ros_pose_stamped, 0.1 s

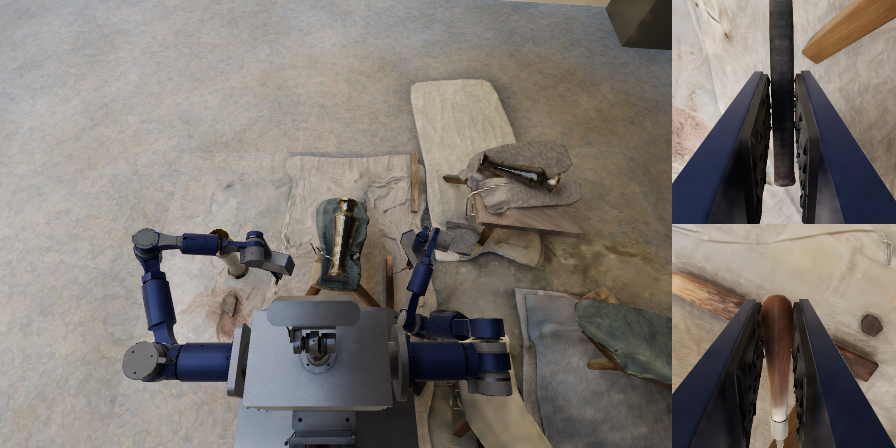R 429 -326 210, 5 -4 -100, -93 -37 -3, 11. L 360 185 294, 0 -8 -100, -28 -96 7, 9. Camera -120 -44 1502, 50 1 -87, 0 -100 -1
right_pose: {position: {x: 0.4286, y: -0.3261, z: 0.2096}, orientation: {x: 0.828, y: -0.560, z: 0.031, w: 0.001}}
right_gripper: {position: 0.0111}
left_pose: {position: {x: 0.3597, y: 0.1853, z: 0.2943}, orientation: {x: 0.989, y: -0.141, z: 0.007, w: 0.038}}
left_gripper: {position: 0.0091}

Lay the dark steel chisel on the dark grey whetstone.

right_pose: {position: {x: 0.4351, y: -0.3246, z: 0.2226}, orientation: {x: 0.825, y: -0.564, z: 0.036, w: 0.000}}
right_gripper: {position: 0.0000}
left_pose: {position: {x: 0.3578, y: 0.1959, z: 0.2935}, orientation: {x: 0.990, y: -0.137, z: 0.008, w: 0.038}}
left_gripper: {position: 0.0000}
